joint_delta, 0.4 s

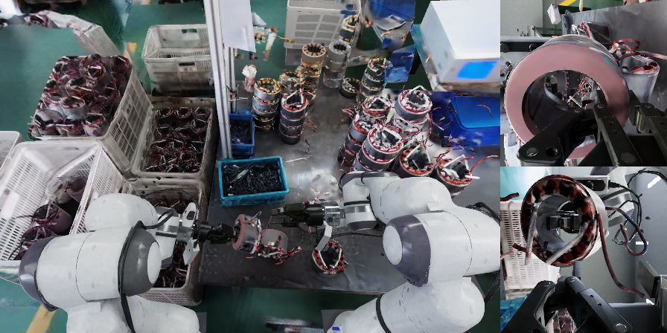R joints 21 0 -20 -158 89 89 -69, 327 -32 249, -3 100 1, 0 -1 100, 64. L joints -8 -5 9 -164 -78 109 64, 292 88 157, -5 -94 -35, -2 35 -94, 26. Camera -99 47 1163, 57 -1 -82, -2 -100 -1

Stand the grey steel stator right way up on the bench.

R498517494496514500486499 L525753507616418281672474
